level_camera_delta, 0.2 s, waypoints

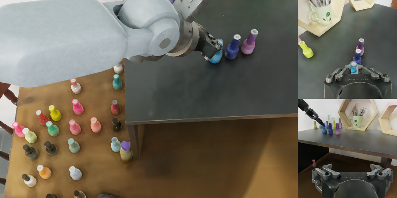R 445 688 226, -40 28 87, 91 -1 42, 102. L 159 624 467, 55 72 42, 61 0 -79, 16. Camera 986, 0 89 46, 100 0 0

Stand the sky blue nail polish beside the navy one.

L500500500501500500516
